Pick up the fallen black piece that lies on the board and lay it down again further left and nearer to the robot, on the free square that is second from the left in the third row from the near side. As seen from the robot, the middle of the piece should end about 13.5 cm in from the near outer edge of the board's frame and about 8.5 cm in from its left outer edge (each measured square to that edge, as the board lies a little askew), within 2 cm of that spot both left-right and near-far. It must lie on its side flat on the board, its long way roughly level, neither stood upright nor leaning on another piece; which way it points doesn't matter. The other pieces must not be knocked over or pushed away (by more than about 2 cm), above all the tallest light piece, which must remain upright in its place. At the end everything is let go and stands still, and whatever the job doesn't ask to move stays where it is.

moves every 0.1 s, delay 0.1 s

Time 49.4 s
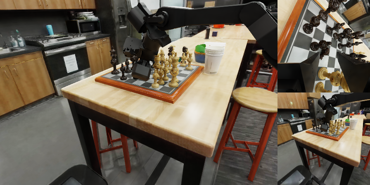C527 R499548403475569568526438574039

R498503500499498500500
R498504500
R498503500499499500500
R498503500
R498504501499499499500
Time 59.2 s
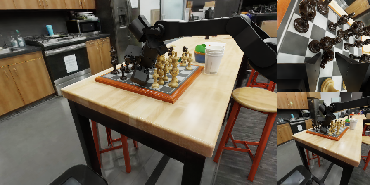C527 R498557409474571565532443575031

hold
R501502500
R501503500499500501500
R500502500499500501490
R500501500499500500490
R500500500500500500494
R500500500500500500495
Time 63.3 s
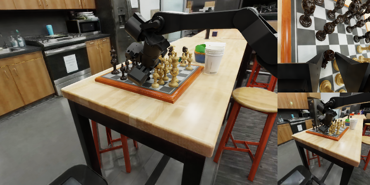C527 R503556399485577562557456569026

R503500500499505503500
R503499500499505503500
R503501499498505503500
R502499500498505503500
R502500500499504502500
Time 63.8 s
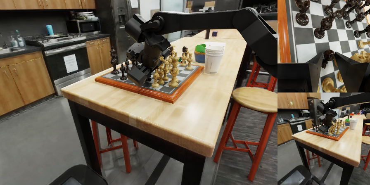C527 R505557398488578561564459565026

R500498500
R499497501
R500498501
R500498501
R499498500
R499498500
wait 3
R501499500500500500514
R500500500500500500509
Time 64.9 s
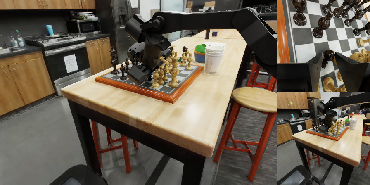C527 R505557398488579561566461564028

R500500500500500500505
R500501500500500500495
R500500501500500500505
hold
hold
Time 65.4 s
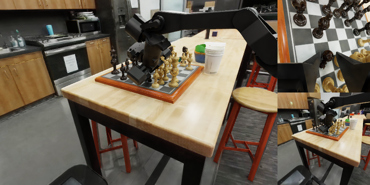C527 R505557398488578561566461564034

hold
R498497499501500501500
R496494499502499501500
R493490499504498502500
R493487499505498502500
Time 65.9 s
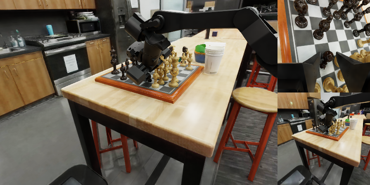C527 R504555398487577562566461563034

R496491499503499501500
R498490499502499500500
R498487499503498500500
R497484498504497501500
R498487498503497501500
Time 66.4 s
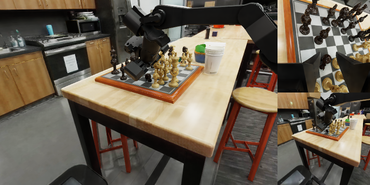C527 R502550398483573566565458563034

R501488498502498501507
R503487497501499500507
R504486496501500500505
R504486496
R504488496501500501516
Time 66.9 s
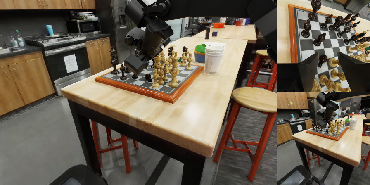C527 R502543396481571568564457563042

R504487495501500502516
R504486495501500502508
R502489496
R503489496501500502517
R503489495501499503517
